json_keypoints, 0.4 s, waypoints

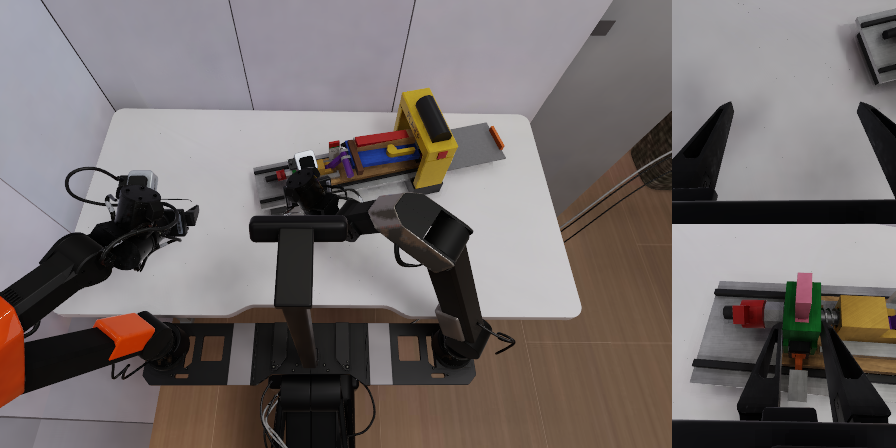R 357 27 101, 84 30 -46, 32 -95 -4, 28. L 223 275 184, 76 -2 -65, -1 -100 3, 96. Camera -178 -37 896, 46 -2 -89, -1 -100 2
{"right": {"points": [256.5, -9.2, 155.6, 349.1, 50.0, 101.7, 364.6, 4.2, 99.6]}, "left": {"points": [131.0, 277.8, 261.4, 222.2, 217.0, 185.6, 222.9, 333.1, 182.3]}}

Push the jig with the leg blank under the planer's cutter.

{"right": {"points": [265.5, -31.8, 154.7, 365.3, 6.0, 98.8, 370.5, -13.3, 98.6]}, "left": {"points": [131.0, 277.7, 261.4, 222.3, 216.6, 185.6, 223.0, 333.3, 182.2]}}
